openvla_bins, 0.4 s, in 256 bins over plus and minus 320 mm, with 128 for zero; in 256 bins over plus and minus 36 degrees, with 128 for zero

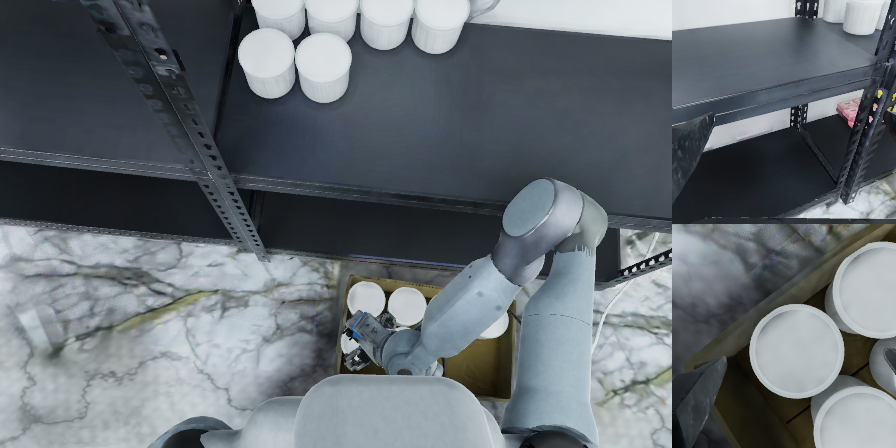R 57 256 1272, -24 7 97, 66 -72 22, 100. L -531 30 813, 48 -73 49, 87 46 -17, 101. Camera 887, 0 -29 -96

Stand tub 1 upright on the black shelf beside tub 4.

128 130 133 128 128 128 255 128 128 128 128 128 128 255
